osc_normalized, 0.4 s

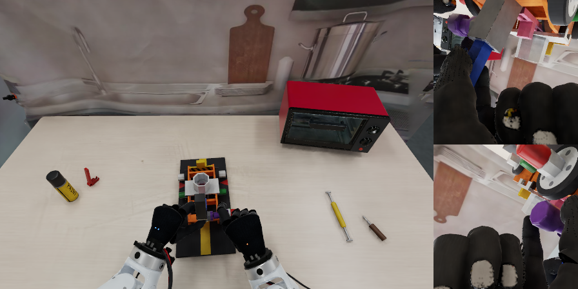R 392 -28 93, 57 55 -60, -70 -5 -71, 32, tips -10 -132 194, -2 -178 190, -4 -127 90, 6 -125 86, 10 -127 69. L 370 28 137, 27 -85 -46, 92 8 38, 9, tips -14 149 186, -14 161 176, -11 134 94, -1 132 79, 10 126 67. Camera 93 -15 699, 68 1 -73, 0 -100 -2

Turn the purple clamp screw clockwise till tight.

[0.007, -0.005, -0.019, 0.002, -0.002, -0.008, 1.00, 0.038, -0.034, -0.015, 0.020, 0.030, -0.016, 0.000, 0.000, 0.000, 0.000, 0.000, 0.000, 0.000, 0.000, 0.000, 0.000, 0.000, 0.000, 0.000, 0.000, 0.000, 1.00, 0.000, 0.000, 0.000, 0.000, 0.000, 0.000, 0.000, 0.000, 0.000, 0.000, 0.000, 0.000, 0.000, 0.000, 0.000]
